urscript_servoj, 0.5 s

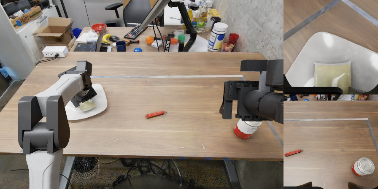R joints 0 71 71 -41 0 1, 334 -248 236, 76 0 -65, -1 -100 -1, 74. L joints 2 141 119 -39 -27 -38, 554 321 20, 41 46 -79, 73 -68 -2, 59. Camera 21 19 641, 69 2 -73, 2 -100 -2
servoj([-0.0001, 1.2368, 1.2365, -0.7098, -0.0010, 0.0136]) # right
rq_move(0) # right
servoj([0.0336, 2.4625, 2.0687, -0.6821, -0.4705, -0.6557]) # left
rq_move(51) # left

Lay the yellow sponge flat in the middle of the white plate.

servoj([0.0279, 2.4891, 2.1129, -0.6739, -0.4552, -0.6574]) # left
rq_move(89) # left
